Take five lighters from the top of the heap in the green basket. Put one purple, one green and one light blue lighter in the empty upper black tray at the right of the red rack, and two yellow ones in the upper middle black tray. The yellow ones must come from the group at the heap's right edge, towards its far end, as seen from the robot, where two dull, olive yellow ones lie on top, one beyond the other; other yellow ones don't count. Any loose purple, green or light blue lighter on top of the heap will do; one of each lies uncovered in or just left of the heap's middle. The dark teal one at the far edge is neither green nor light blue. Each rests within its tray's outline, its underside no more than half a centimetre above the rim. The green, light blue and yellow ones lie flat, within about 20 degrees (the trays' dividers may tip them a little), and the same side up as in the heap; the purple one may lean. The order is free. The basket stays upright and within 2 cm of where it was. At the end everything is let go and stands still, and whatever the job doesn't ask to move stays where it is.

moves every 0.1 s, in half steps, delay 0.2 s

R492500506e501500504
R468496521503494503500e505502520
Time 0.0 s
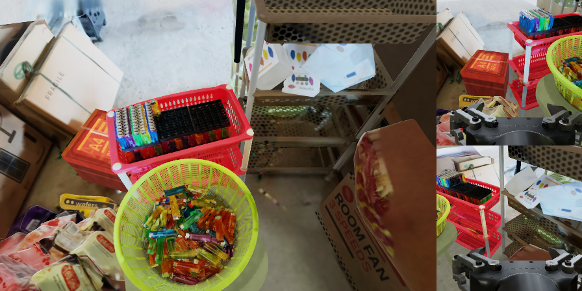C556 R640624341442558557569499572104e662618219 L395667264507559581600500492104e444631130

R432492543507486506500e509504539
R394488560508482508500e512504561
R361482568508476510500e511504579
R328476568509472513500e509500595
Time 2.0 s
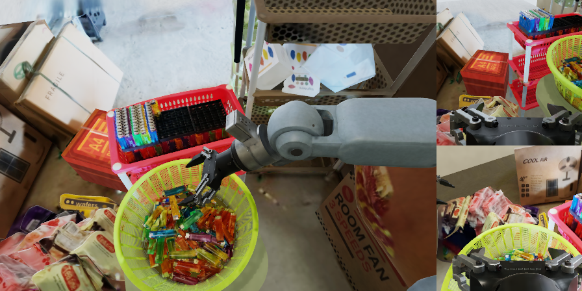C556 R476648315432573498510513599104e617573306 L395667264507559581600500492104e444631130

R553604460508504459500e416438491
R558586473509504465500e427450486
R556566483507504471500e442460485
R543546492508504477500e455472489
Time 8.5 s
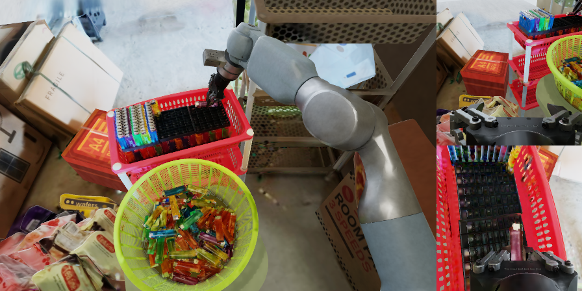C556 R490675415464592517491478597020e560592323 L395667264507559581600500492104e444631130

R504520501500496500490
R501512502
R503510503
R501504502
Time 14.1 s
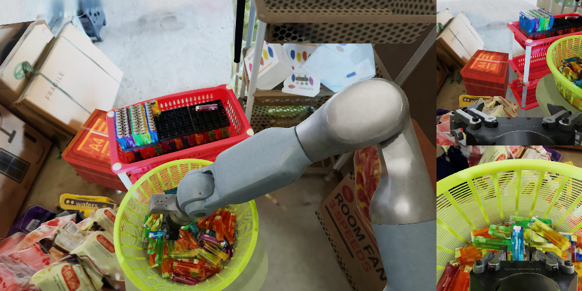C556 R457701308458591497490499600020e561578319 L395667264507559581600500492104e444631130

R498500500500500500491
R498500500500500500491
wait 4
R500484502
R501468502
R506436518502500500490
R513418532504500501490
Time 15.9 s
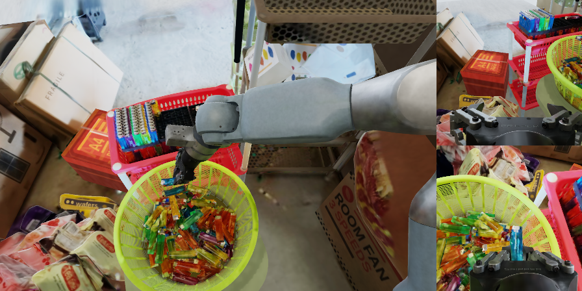C556 R469671344457590502487492599020e576562311 L395667264507559581600500492104e444631130

R546486639506502501490e495518513
R549492642508502500490
R546500637508502500490
R545508633506502500490
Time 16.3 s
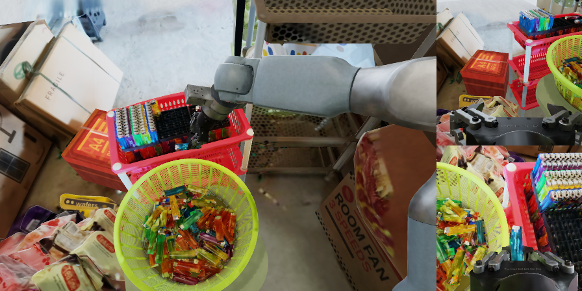C556 R478667371457590505487488598020e576566314 L395667264507559581600500492104e444631130

R540516619506502501490
R539520609506502501490e488566532
R534528589
R523530574504502501490
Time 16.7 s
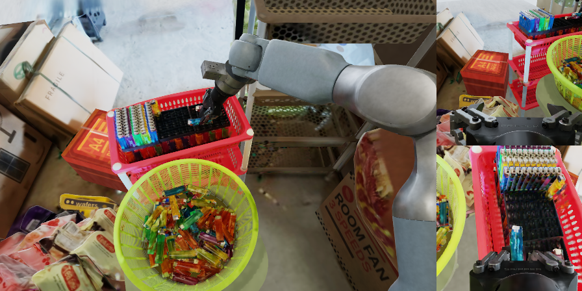C556 R487670395457590509486484598020e573576319 L395667264507559581600500492104e444631130

R517534554
R514538536
R510532519
R506522508
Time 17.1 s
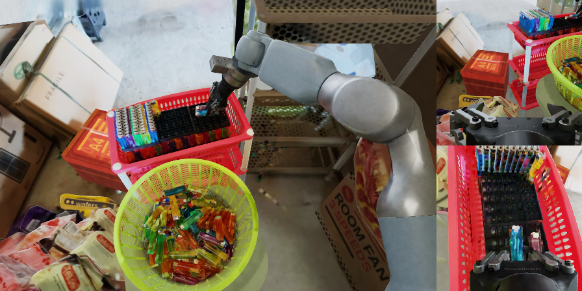C556 R490676405456589510487482598021e570585323 L395667264507559581600500492104e444631130

R503510503e512510503
R503504503e512506503
hold
hold
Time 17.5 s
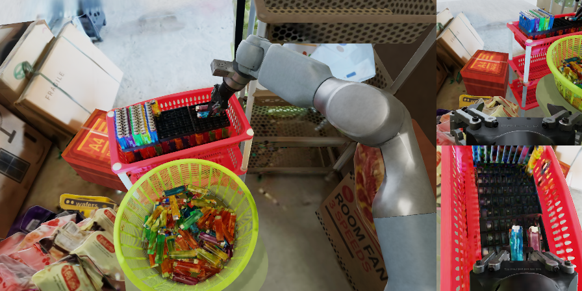C556 R490680407456589511487482598021e570589324 L395667264507559581600500492104e444631130

hold
R502500500502500500514
R502500500502500500511
R501500496500500500508
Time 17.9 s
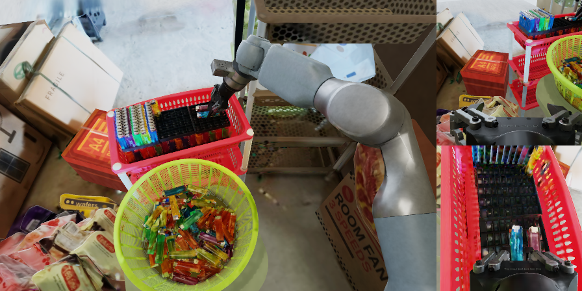C556 R491680407456589511488482598022e570590324 L395667264507559581600500492104e444631130

hold
hold
hold
hold
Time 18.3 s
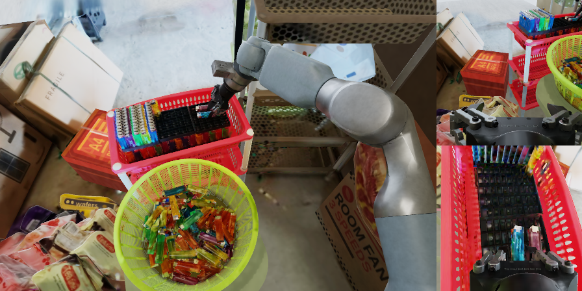C556 R491680406456589511487482598030e571588324 L395667264507559581600500492104e444631130

R503484497500496500500
R506470491498494500500
R509448463497490497507
R510436436497486497507
R501446395494480499505
R497466365493476496500
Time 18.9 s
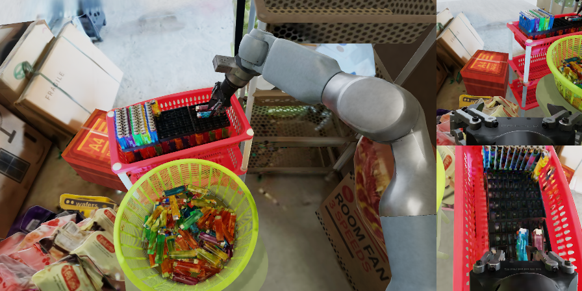C556 R492670400456590506481484597036e575582322 L395667264507559581600500492104e444631130

R491486347493476496500
R487496344493476496500e545452470
R489510345491474496500
R485516346490474498500
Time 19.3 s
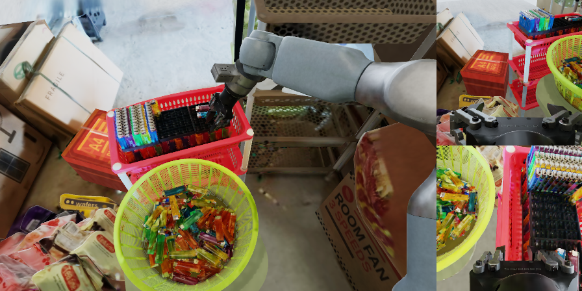C556 R491665372458591496466488593037e584569316 L395667264507559581600500492104e444631130

R484528350493476496500
R485536352493476496500
R486548367493478496500
R484556383493478496500
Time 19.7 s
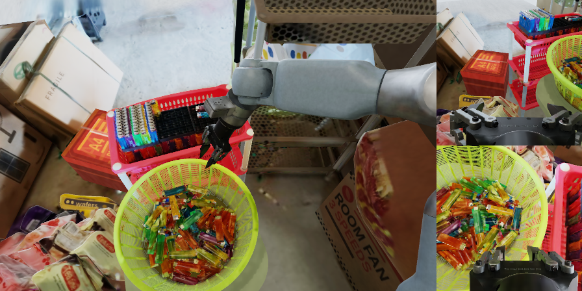C556 R488670342461591484450494587037e587565313 L395667264507559581600500492104e444631130

R485558412493482496500
R489560435495486497500
R492546467496492499500
R495534480498494500500
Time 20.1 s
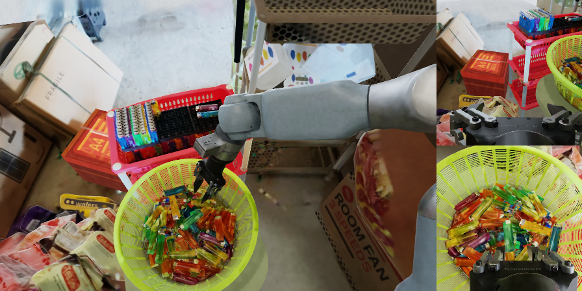C556 R484681324466591477440498580037e584566314 L395667264507559581600500492104e444631130

R497518495
R500506498
hold
hold
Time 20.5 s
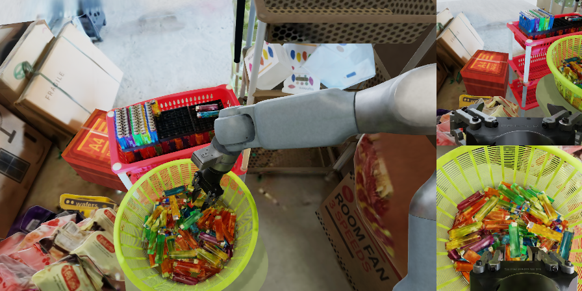C556 R484685322466591475438499579037e581569315 L395667264507559581600500492104e444631130

R497512497
R493520494498498500500
R489538487498496500500
R484550488500494500500
R485550484
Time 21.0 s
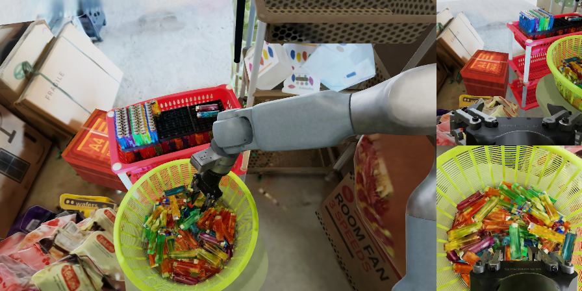C556 R482689321466591474437499578037e579571317 L395667264507559581600500492104e444631130

R485546486500496500500e487540519
R488536489e493540519
R488528489
R491518496
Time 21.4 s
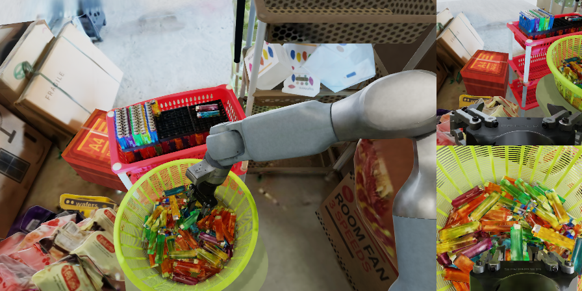C556 R480698317468591473434499575037e576576320 L395667264507559581600500492104e444631130

R495514497500498500500
R496506499500498500473
R498502500500500500474e505512505
R500500500500500500482e507510504
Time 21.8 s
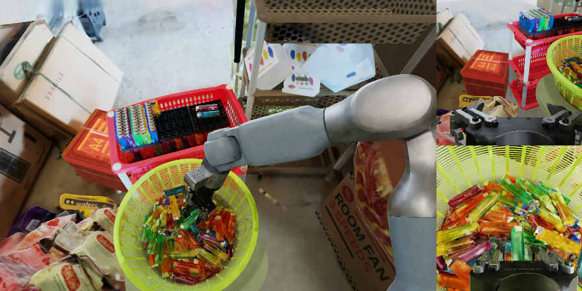C556 R478701317468591473434499575029e575580321 L395667264507559581600500492104e444631130

R500500498498500500491
R500500498500500500491
R498500500500500500491
hold
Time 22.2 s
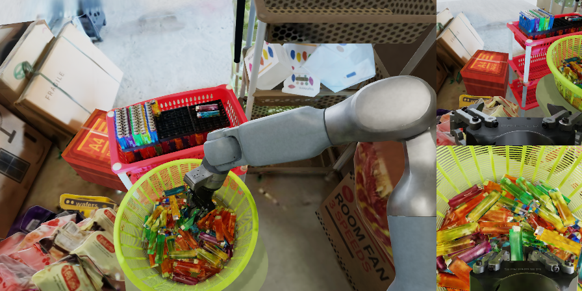C556 R478701317468591473434499575020e575581322 L395667264507559581600500492104e444631130

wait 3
R500484502500502500490
R500470502500506500490
R500440515502510500490
R504420524502512500490
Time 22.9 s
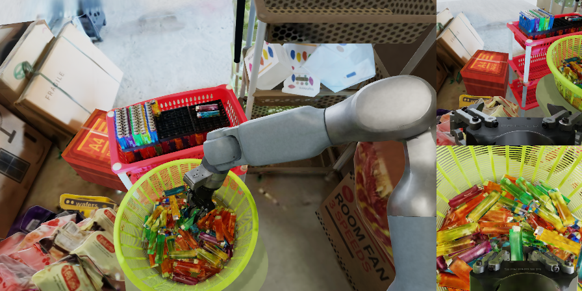C556 R478699317468591474435499576020e577579321 L395667264507559581600500492104e444631130

R507406555501518502490e546464481
R511404579503520503490e544468480
R513416606503522503490
R514426617503524503490
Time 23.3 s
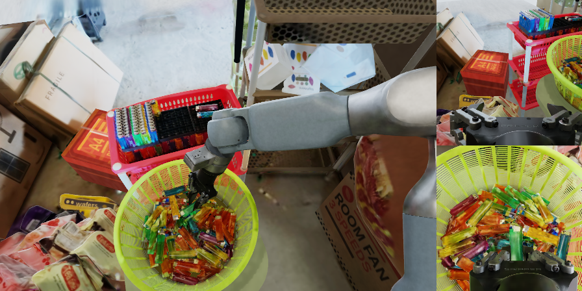C556 R481682327465591478444498583020e583573318 L395667264507559581600500492104e444631130

R518446628503524503490
R520458633503524503490
R521472637504524501490
R524482636504524501490
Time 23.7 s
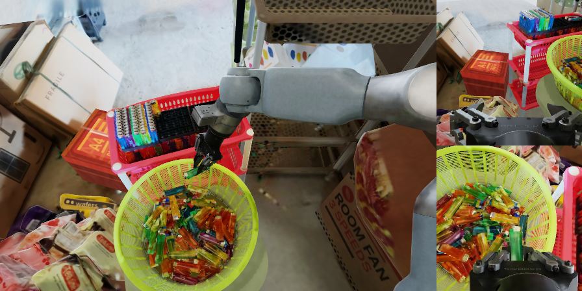C556 R484669351461591486458496590020e586571317 L395667264507559581600500492104e444631130

R521494631503522503490
R521502629501522502490
R521514614502520500490
R517520603504518501490
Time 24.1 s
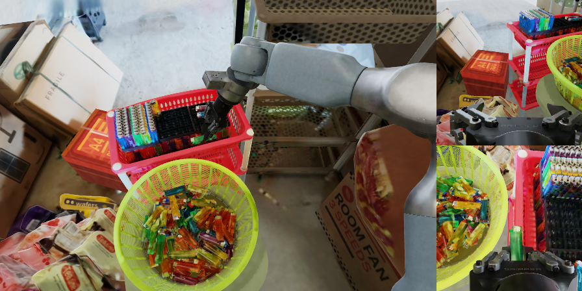C556 R489668377459591493472494596020e582577320 L395667264507559581600500492104e444631130

R515528582501516502490
R512534567501514502490
R509538546502510500490
R503538528500508500490
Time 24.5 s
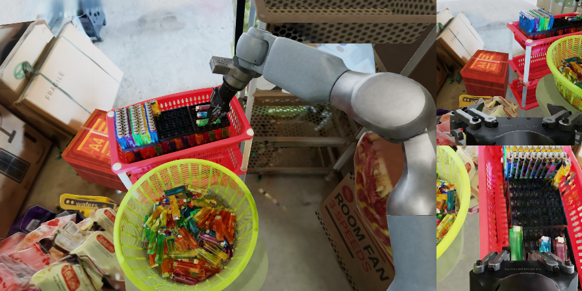C556 R492673395458591500483492598020e576585323 L395667264507559581600500492104e444631130

R501528513
R500520506500504500490
R499510504
hold
